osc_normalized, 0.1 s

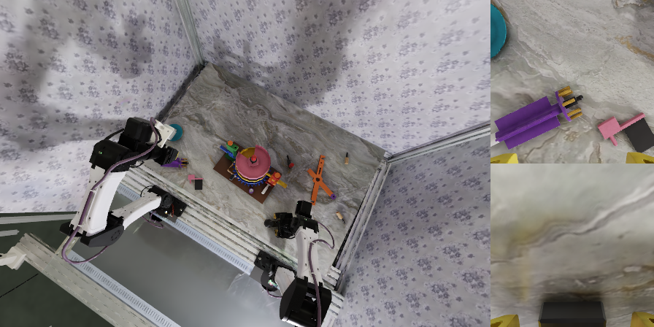R 172 -213 17, -21 32 -93, -85 -53 1, 50. L 206 320 252, 38 1 -92, 3 -100 0, 48. Camera 168 -44 942, 20 11 -97, 50 -87 0

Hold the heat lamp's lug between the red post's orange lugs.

[-0.002, 0.000, 0.002, 0.000, 0.000, 0.000, -0.10, 0.000, 0.000, 0.000, 0.000, 0.000, 0.000, 0.00]
